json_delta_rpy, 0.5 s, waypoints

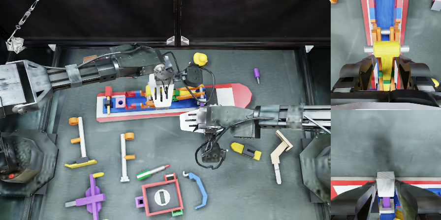R 137 -84 52, 26 2 -97, -7 100 0, 23. L 207 46 75, 3 -5 -100, 100 8 2, 34. Camera -127 -7 849, 35 5 -94, 3 -100 -4

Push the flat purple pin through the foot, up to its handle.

{"right": {"position": {"x": 22.0, "y": 0.7, "z": 0.0}, "rotation": {"roll": 0.1, "pitch": 0.2, "yaw": -0.4}, "grip": 0.21}, "left": {"position": {"x": 1.9, "y": 2.0, "z": -3.9}, "rotation": {"roll": 0.7, "pitch": 0.1, "yaw": 0.1}, "grip": 0.58}}
